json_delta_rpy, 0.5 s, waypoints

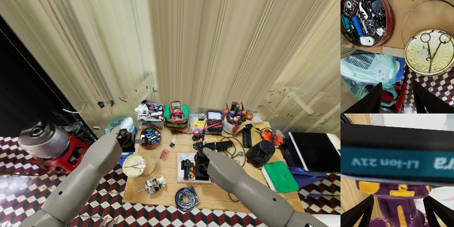R 422 -86 80, -1 -3 -100, 100 -8 -1, 71. L 541 291 160, 25 0 -97, -97 -2 -25, 43. Base. Camera 159 63 936, 62 1 -79, 0 -100 -2

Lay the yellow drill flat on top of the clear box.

{"right": {"position": {"x": 12.0, "y": 16.0, "z": -10.0}, "rotation": {"roll": -0.3, "pitch": -0.5, "yaw": -6.4}, "grip": 0.33}, "left": {"position": {"x": 0.0, "y": 0.2, "z": -1.0}, "rotation": {"roll": 0.1, "pitch": -0.2, "yaw": -0.1}, "grip": 0.49}, "base": {"forward": -0.2, "left": -0.3, "turn_left": 0.0}}
